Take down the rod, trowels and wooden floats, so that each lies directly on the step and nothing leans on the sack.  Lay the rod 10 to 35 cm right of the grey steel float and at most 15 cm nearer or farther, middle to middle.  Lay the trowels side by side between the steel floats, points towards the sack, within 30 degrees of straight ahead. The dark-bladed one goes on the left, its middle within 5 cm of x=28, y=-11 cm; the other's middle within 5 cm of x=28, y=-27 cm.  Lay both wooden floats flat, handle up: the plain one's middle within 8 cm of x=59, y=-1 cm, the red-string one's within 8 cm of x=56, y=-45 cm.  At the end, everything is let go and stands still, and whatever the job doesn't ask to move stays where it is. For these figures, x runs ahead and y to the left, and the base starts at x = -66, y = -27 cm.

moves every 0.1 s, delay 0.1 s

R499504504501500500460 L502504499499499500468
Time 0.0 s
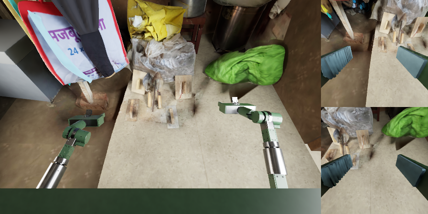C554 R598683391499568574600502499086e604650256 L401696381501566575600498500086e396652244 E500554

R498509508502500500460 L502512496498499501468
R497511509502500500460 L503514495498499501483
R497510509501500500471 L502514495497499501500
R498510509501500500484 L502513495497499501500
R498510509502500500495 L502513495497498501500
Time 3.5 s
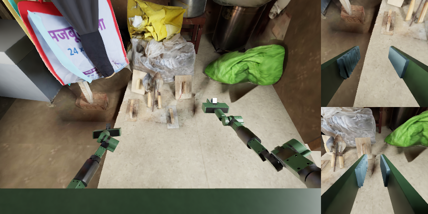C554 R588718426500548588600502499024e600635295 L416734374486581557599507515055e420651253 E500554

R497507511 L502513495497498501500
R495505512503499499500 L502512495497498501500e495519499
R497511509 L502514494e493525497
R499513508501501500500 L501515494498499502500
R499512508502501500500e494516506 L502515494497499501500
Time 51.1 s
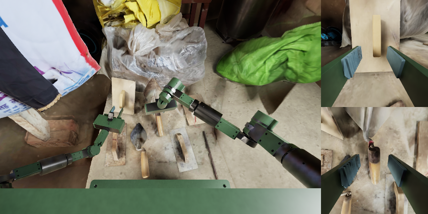C554 R499685377490592538598502522054e579621307 L437694390522514597597505477048e370639272 E500554

R500513505499500499500e486510486 L505502513499500500500e514507497
R499514503 L505502513498500500500e515508495
R498512504 L505504510
R498511504 L503502511
R498510504 L503501511
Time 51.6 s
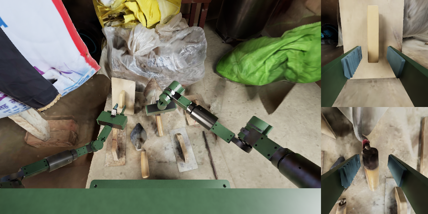C554 R499692379491592537598501522054e574624304 L440695396523516596597504477048e376640274 E500554

R499509503e491504493 L503501510
R499508503e492504492 L503501509
R498507501 L502500507e508502501
R499502501500500500460 L501500503500500500460e506503498
R500500500500500500460 L501500500500500500460
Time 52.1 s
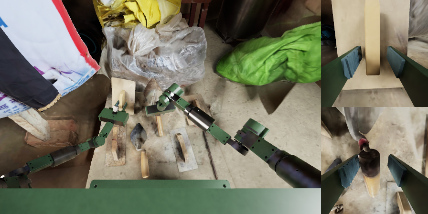C554 R498696381491592537598501522046e571624302 L441695401523516596597504476040e379640277 E500554

R500500500500500500462 L501500500500500500469
R500501500500500500469 L500500500500500500482
R500500500500500500469 L500501500500500500482
R500500500500500500469 L500501500500500500482
R501496498 L500496497
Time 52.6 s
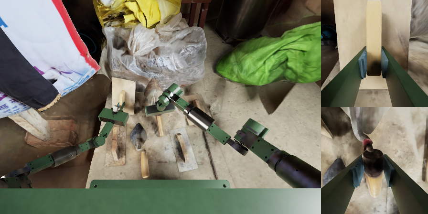C554 R498696381491592537597501522032e571624302 L441695402522516596597504477019e379640276 E500554

R501492495 L499492494
R502487492 L496488490
R502481490 L495485486
R502488494 L497490492
R501497499 L498499497
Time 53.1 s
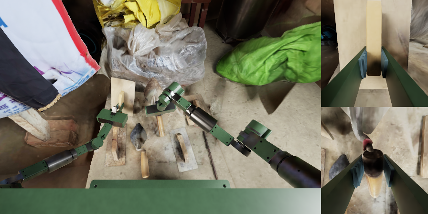C554 R498691377491593537597500523032e574625302 L441691396523517596597504476019e376641271 E500554

hold
hold
hold
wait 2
R501502496498499500490 L501498495495498501490
R502503492497499501490 L502497489490496502490
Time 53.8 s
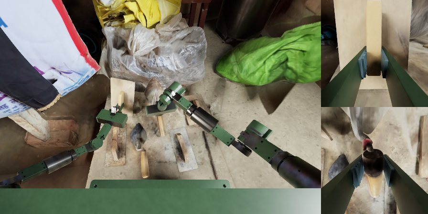C554 R499691377491593536597500523032e575626302 L440690396522518596597505477019e376642269 E500554

R502504491497499501490 L503498487489496500490
R502505490497499500490 L504501485488497500490
R502504490496499500490 L503498486487496500490
R502503492497499500490 L503498488489496500490
R501504491497499501490 L504497488489496501490
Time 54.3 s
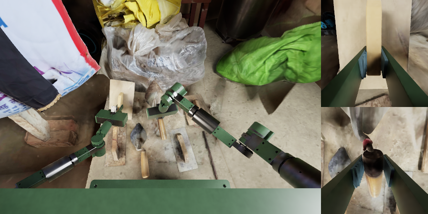C554 R500692372490595531597502524032e576627301 L441688390514538591599503483019e377645262 E500554

R502505490496499501490 L503498487487496501490
R502504492497499500490 L503497490489497500490
R501503492497499500490 L503496490490497500490
R501503490497499500490 L504496488487496501490
R501503492 L504496491490497501490
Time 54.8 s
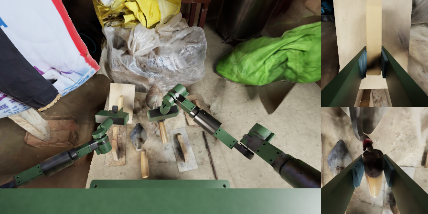C554 R501694367489596525597504526032e577628300 L442687383507558581599503490019e376642268 E500554

R501504493497499501490 L503497491489497500490e513502506
R501504491496499501490 L504497488486496500490e518503508
R501502494 L505497492491497499490
R502503494498499500490 L504497492490497500490
R502504491497499500490 L505497489485495500490
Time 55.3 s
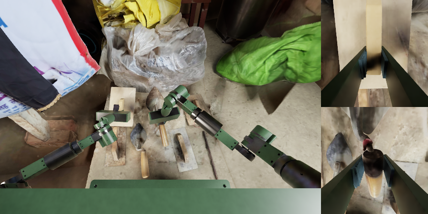C554 R502696364488597520596506527032e578629299 L443686378502574568600502495019e381642274 E500554

R501504490496499500490 L507496490483494499490
R501504491496499501490 L507497490483495499490
R501504491497499501490 L507498492484495498490
R501504491497499500490 L508498494484495498490
R501504491497499500490 L508500496484496498490
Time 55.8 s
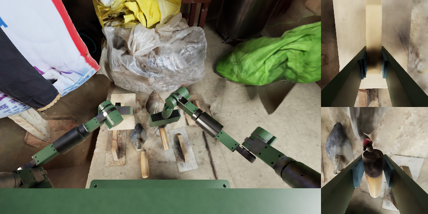C554 R502697359487598515596509528032e579630298 L446686373498590544600501504019e390639284 E500554

R502503491497499501490 L509501500483498498490
R502504490496499501490 L507505505488499499490
R501504489496499500490 L507506510493500499490
R501504490497499500490 L505508511493500499490
R501505490497499500490 L504508511493500499490
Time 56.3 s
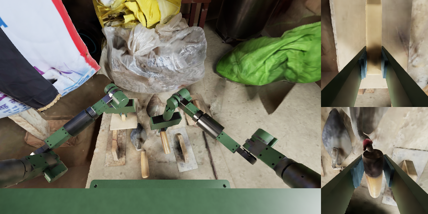C554 R503700354486599508595511529032e580631296 L449689374498598519600501508019e400633296 E500554

R502504491496500500490 L504507510495500499490
R502504490496500501490 L502507510
R501504490497499501490 L500508511
R501505490496499500490 L500508511
R502505490496499500490 L500508511
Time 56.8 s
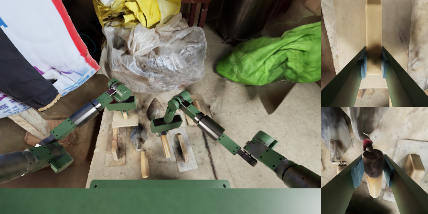C554 R504702349485599501595514529032e580632295 L450693379499599513600500508019e404629301 E500554

R502504490497499501490 L501508512501500500490
R502505490496499501490 L500508511
R502505489496499500490 L500508511
R501504491 L501507509
R502504491497499500490 L500507510502500500490
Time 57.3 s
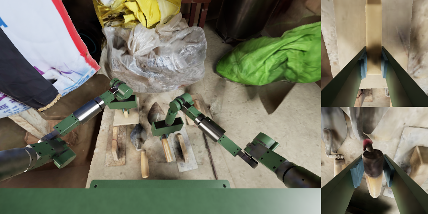C554 R505704344485599495594516530032e581633294 L450697385499599514600500508019e407626304 E500554

R502505491496499501490 L499508510503500500490
R502505491496500501490 L498508511503501500490
R503506490496500500490 L498509511503501500490
R502506490497499500490 L498509511503500500490
R502505490497499500490 L499509511503500500490
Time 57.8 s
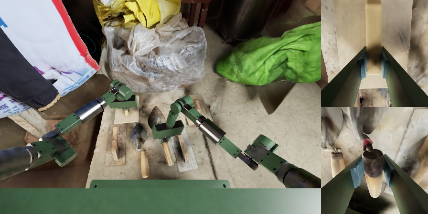C554 R506707339484598488594519530032e581634292 L448702391499598519600500508019e408626305 E500554

R502505489496499501490 L499509511503500501490
R502505491497499501490 L499507509503500501490
R503505492497500500490 L499507509503500500490
R503506492497500500490 L498508510504500500490
R503507491497499500490 L497509510504500500490
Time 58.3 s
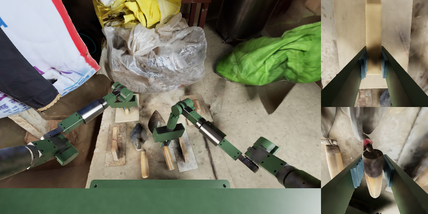C554 R506709334483597483593521530032e582636291 L448705396498597524600500508019e409625306 E500554

R504507491497499500490 L497509511504500500490
R504506491497500501490 L498509510504500501490
R504507491497500501490 L498509511504500501490
R504507491497499500490 L498509510503500500490
R502505493 L498507508503500500490
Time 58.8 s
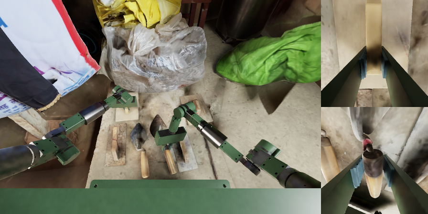C554 R509713330483596478593523529032e583637289 L446711401497595531600500508019e411624306 E500554

R501503497499500500523 L500503505502501500528
R501501498499500500523 L501500502501501500528
R500500499499500500516 L501500500500500500519
hold
hold
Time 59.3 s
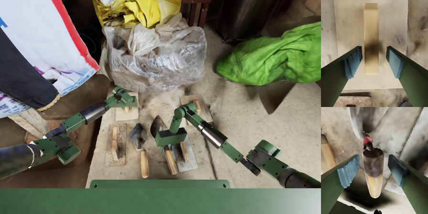C554 R510713329483596476593524529055e583637289 L446711404497594534600500508046e411624306 E500554

hold
R503479505 L501480491
R506458511 L501460481
R505469510501500500526 L503473487500500499534
R503485505501500500526 L498494494500500500534
R501491502500500500511 L499497498500500500518
